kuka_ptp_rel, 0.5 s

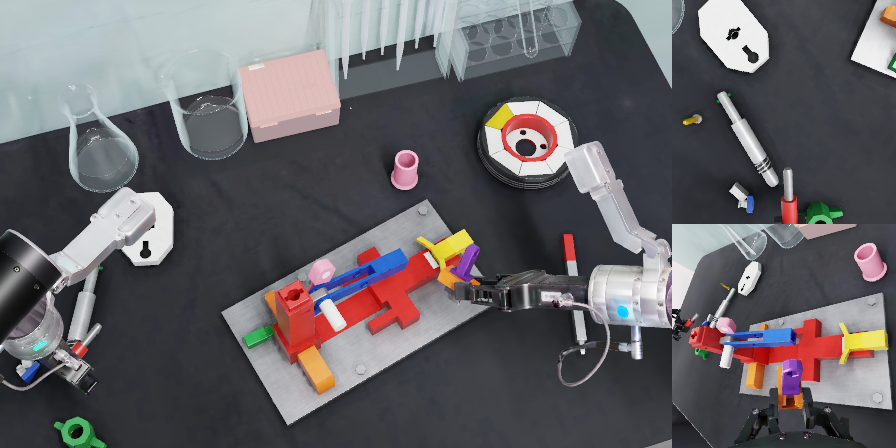R joints 31 67 -52 -103 103 29 5, 440 -144 128, 44 72 -54, 34 -68 -64, 22. L joints -107 41 135 -82 -79 53 -21, 467 295 89, 8 3 -100, -74 -66 -8, 13. Camera 93 86 1089, 42 -10 -90, -23 -97 0

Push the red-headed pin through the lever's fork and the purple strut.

R: PTP_REL {A1 -7.93, A2 -14.42, A3 -12.45, A4 -15.01, A5 -33.51, A6 -17.98, A7 -43.26}
R: GRIP(0.0)
L: PTP_REL {A1 -0.16, A2 7.75, A3 -2.48, A4 -8.58, A5 29.40, A6 -22.41, A7 -6.04}
L: GRIP(0.0)
